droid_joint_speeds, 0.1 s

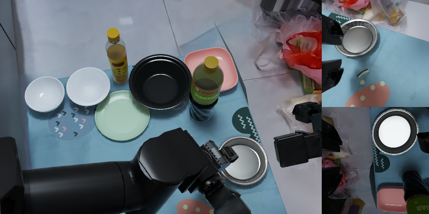R joints -25 -71 58 -129 18 54 36, 413 -327 132, 47 -2 -88, 88 1 47, 28. L joints -72 11 -113 -90 -15 19 -40, 380 -140 77, 15 -38 -91, -34 85 -41, 28. Camera 167 39 921, 41 -9 -91, -22 -97 0

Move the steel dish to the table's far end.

[0.00, -0.01, -0.01, 0.01, 0.00, -0.01, 0.00, 0.66, 0.00, -0.04, 0.00, 0.01, -0.01, 0.00, 0.00, 0.65]
